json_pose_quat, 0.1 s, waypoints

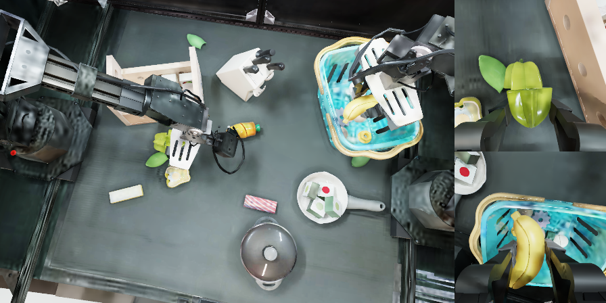R 138 -225 189, 6 -8 -100, 89 45 1, 30. L 44 155 26, 2 31 -95, 100 -4 1, 44. Camera -128 -4 720, 24 4 -97, 17 -99 0
{"right": {"position": [0.138, -0.225, 0.189], "rotation": [0.045, 0.522, 0.851, -0.020], "gripper": 0.030}, "left": {"position": [0.044, 0.155, 0.026], "rotation": [0.106, -0.712, -0.685, -0.115], "gripper": 0.044}}

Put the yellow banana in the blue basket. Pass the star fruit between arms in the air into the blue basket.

{"right": {"position": [0.174, -0.260, 0.089], "rotation": [0.060, 0.575, 0.815, -0.033], "gripper": 0.000}, "left": {"rotation": [0.107, -0.709, -0.687, -0.115], "gripper": 0.000}}
